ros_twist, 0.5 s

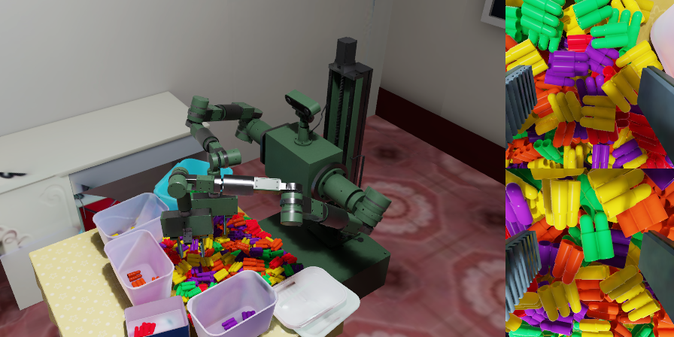R 522 76 122, 4 3 -100, -89 46 -3, 61. L 660 170 167, 0 12 -99, 84 -54 -7, 62. Base. Camera 1170 1265 1306, -46 -68 -56, -83 56 0

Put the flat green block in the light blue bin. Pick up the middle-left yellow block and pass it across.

right_twist: {linear: {x: -0.009, y: 0.011, z: -0.006}, angular: {x: 0.01, y: 0.00, z: -0.01}}
right_gripper: {position: 0.062}
left_twist: {linear: {x: -0.039, y: 0.035, z: -0.017}, angular: {x: 0.05, y: 0.14, z: 0.33}}
left_gripper: {position: 0.062}
cmd_vel: {linear: {x: 0.000, y: 0.000}, angular: {z: 0.000}}
